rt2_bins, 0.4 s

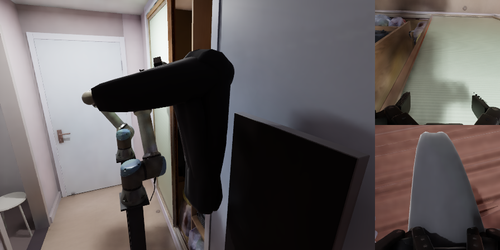R 92 -738 1716, -24 -96 -10, 25 3 -97, 47. L 370 363 1417, 46 -1 -89, -1 100 -1, 87. Camera -60 -1345 1765, 35 89 -29, 93 -36 0

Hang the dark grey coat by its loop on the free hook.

0 128 116 130 125 149 134 232 128 128 128 128 128 128 0
